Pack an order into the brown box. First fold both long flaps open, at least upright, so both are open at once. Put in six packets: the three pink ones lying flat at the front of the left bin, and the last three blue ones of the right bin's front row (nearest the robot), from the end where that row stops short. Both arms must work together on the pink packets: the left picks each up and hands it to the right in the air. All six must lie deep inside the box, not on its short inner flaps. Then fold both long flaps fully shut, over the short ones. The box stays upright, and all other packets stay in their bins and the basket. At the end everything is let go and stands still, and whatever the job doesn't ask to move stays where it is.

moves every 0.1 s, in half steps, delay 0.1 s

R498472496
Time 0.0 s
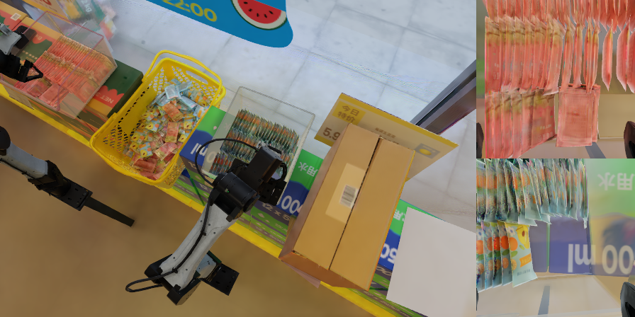C568 R516701313524587543588499453098 L332704410522590539588499452098

R499444494502502499500
R503400494532520492488
R507374492558538485488
R503362480576554486482
R501354472586560487488
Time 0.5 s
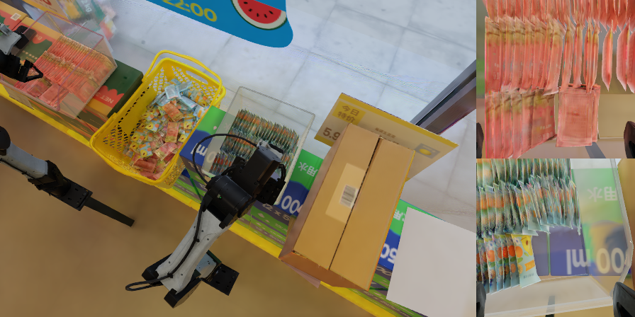C568 R516686312535576555582504442082 L332704410522590539588499452098

R506368456587566496485
R513394445582570508490
R534416429577572520491
R548424412576576527495
R558432393576574531500
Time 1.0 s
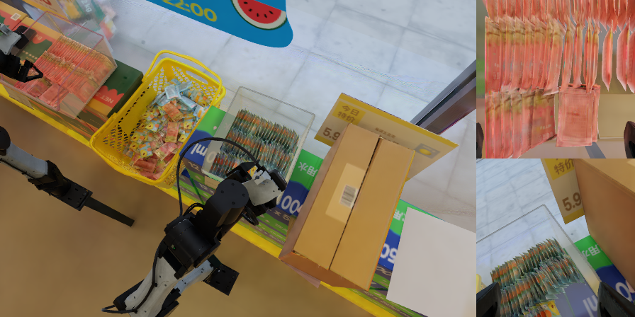C568 R520661300566539564550540423065 L332704410522590539588499452098

R557434387580570534500
R549432385583562530495
R538432390585554527495
R532460391590546526487
R528484389591540525488
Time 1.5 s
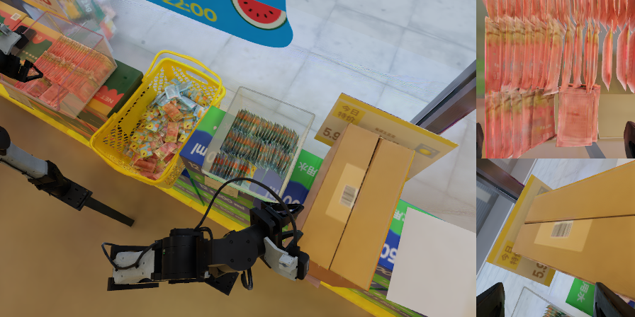C568 R534652270589529534497580440057 L332704410522590539588499452098

R519502401586532519483
R515514414581524515488
R511516437565514510488
R507510455551508506493
R504500482532502501500
